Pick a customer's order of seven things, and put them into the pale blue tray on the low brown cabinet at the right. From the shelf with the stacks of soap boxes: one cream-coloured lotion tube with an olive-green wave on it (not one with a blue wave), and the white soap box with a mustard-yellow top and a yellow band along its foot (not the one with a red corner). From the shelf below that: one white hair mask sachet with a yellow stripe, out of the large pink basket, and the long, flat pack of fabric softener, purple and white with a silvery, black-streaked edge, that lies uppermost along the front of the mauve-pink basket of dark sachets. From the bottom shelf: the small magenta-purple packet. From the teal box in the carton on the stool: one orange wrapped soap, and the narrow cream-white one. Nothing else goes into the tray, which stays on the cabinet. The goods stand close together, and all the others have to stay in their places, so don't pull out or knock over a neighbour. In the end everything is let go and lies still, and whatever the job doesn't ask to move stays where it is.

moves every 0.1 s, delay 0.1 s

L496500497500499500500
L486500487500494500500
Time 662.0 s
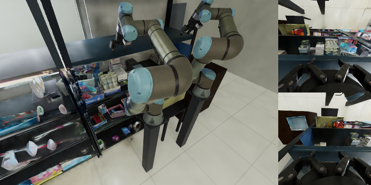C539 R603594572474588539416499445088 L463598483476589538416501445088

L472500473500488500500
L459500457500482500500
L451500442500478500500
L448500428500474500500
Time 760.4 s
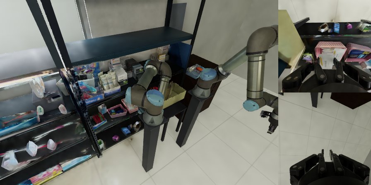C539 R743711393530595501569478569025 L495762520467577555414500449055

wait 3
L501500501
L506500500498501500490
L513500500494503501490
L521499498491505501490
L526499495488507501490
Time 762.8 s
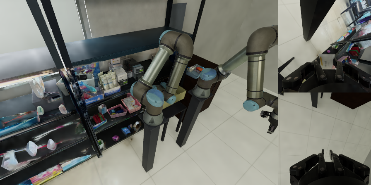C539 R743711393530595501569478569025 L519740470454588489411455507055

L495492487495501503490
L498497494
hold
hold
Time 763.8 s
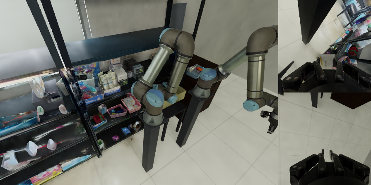C539 R743711393530595501569478569025 L524738471454588488411456513055

L634479588507519477490
L593480560505513484490
L604462563507516484490
L620439568509519482490
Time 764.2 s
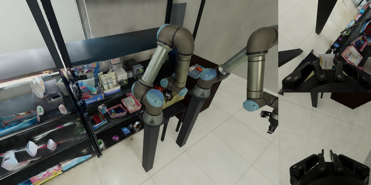C539 R743711393530595501569478569025 L562733496475597501407475528055

L609443561508517483490
L601427552509517484490
L604407548510518483490
L594414544510516484490
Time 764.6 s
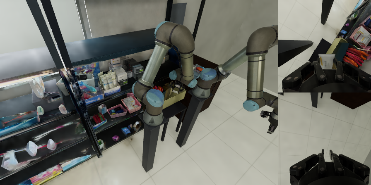C539 R743711393530595501569478569025 L601711517497599515412490546055

L576413531509514487490
L566411524509514488490
L560419522508512489490
L538439512506509493490
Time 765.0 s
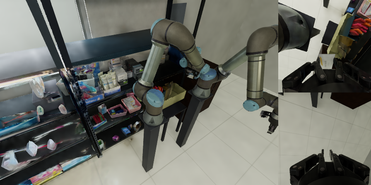C539 R743711393530595501569478569025 L631677530519595526422499562055

L523461506504505496490
L520466505504505496490
L504491501
L500498501
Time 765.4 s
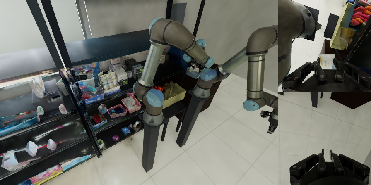C539 R743711393530595501569478569025 L640663533526592529426500567055

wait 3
L502499503
L509500510
L519502522
L529505534500500499490
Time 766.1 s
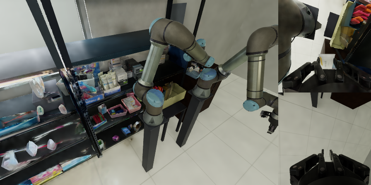C539 R743711393530595501569478569025 L642663535526592529426500567055

L536508546
L541512555501501498490
L543517563
L542523567502502498490
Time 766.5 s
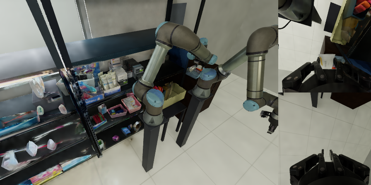C539 R743711393530595501569478569025 L654665552528591529427501568055

L539528571
L535535573502501498490
L530539573502501499490
L523543570502501498490
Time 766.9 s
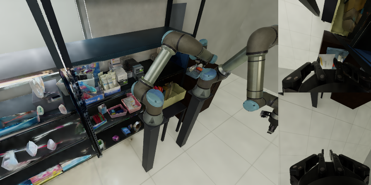C539 R743711393530595501569478569025 L668675578531590531428501569055

L517545565502502499490
L511545559
L506543552502501499490
L501540544
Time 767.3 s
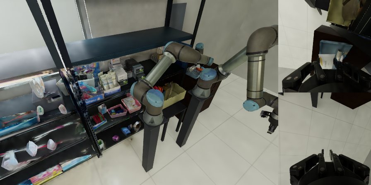C539 R743711393530595501569478569025 L674690601533588533429500570055

L499534534502501499490
L498527525
L498518514
L499508507
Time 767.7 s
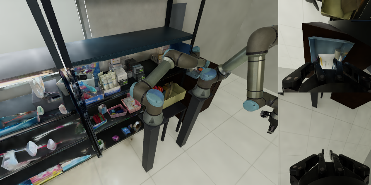C539 R743711393530595501569478569025 L674701613534587534430500571055

L499504501
L500502500
L500502500
hold
L500502500
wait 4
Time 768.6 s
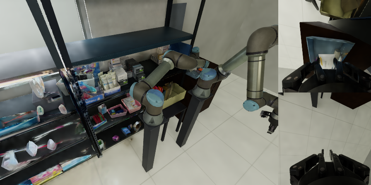C539 R743711393530595501569478569025 L674703614534588534430500571055

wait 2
L500505501
L500511501
L500515501
L499515501
L499514502500499499490
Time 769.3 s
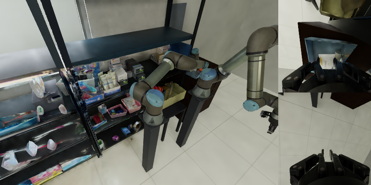C539 R743711393530595501569478569025 L674707614534588534430500571055

L499514502
L500514502
L500514501
L500514501
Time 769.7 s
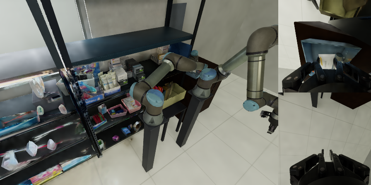C539 R743711393530595501569478569025 L674712614534587534429500570055

L500514501
L500514501
L500513501
L499511500
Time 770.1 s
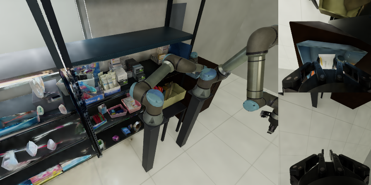C539 R743711393530595501569478569025 L674717614534587534429500570055

L500509500
L500507500
L500507500
L500503501
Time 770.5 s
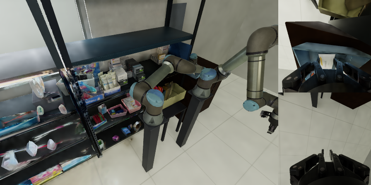C539 R743711393530595501569478569025 L674721614534587534429500570055

hold
L500500500500499500514
L500500500500499500509
L500500500500500500509
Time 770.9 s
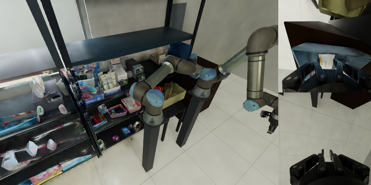C539 R743711393530595501569478569025 L674722615534587535429500570057

hold
hold
hold
hold
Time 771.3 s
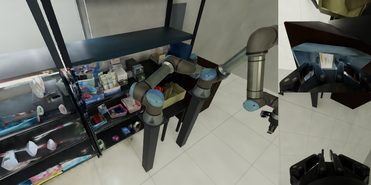C539 R743711393530595501569478569025 L674721615535587534429500570064

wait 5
L499494500
L498489499
L498484498
L498484498
L499484499
L499484499
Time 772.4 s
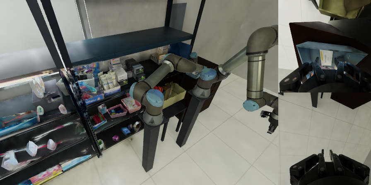C539 R743711393530595501569478569025 L673717614534587534429500570064

L499484499
L499484499
L499484500
L499484500
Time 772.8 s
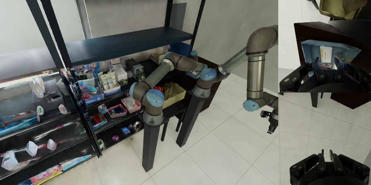C539 R743711393530595501569478569025 L673712614534587534429500570064

L499484500500500500513
L499484499500500500513
L499483499500500500512
L499483499
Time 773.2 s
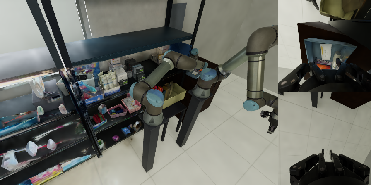C539 R743711393530595501569478569025 L673706613534587534429500570076

L499489500
L500495500
hold
hold
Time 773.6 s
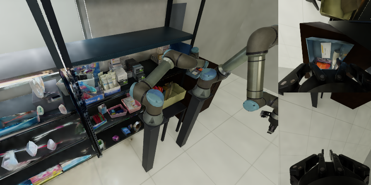C539 R743711393530595501569478569025 L673703613534587534429500570077

L501500496499500499500
L506502485497503496500
L511503467494506492500
L516502449491510487500
L516499433488512484500
L514495421486514482500
